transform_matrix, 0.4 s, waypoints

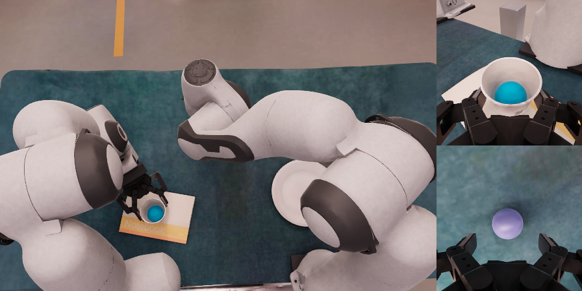R 430 61 110, 0 0 -100, -94 35 0, 85. L 208 222 56, -72 -40 -57, -49 87 1, 66. Camera 29 45 1151, 31 -2 -95, -6 -100 0
right matrix: -0.348 -0.937 -0.001 0.430 -0.937 0.348 0.001 0.061 -0.001 0.002 -1.000 0.110; gripper: 0.085
left matrix: -0.494 -0.494 -0.716 0.208 -0.288 0.869 -0.402 0.222 0.821 0.007 -0.571 0.056; gripper: 0.066

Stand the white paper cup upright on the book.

right matrix: -0.349 -0.937 -0.005 0.429 -0.937 0.349 -0.002 0.060 0.004 0.004 -1.000 0.098
left matrix: -0.494 -0.494 -0.716 0.207 -0.288 0.869 -0.402 0.222 0.821 0.007 -0.571 0.056; gripper: 0.085
